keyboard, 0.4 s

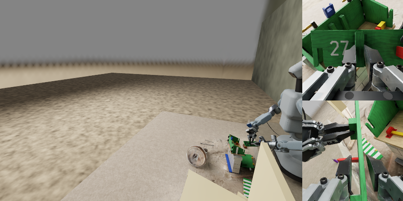R 1095 904 1473, -54 32 -78, -50 62 60, 23. L 1048 889 1423, -51 40 76, 86 28 43, 12. Camera 1219, 0 28 96, 100 0 0

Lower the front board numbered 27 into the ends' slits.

R> a2 s2 x3 L> x12
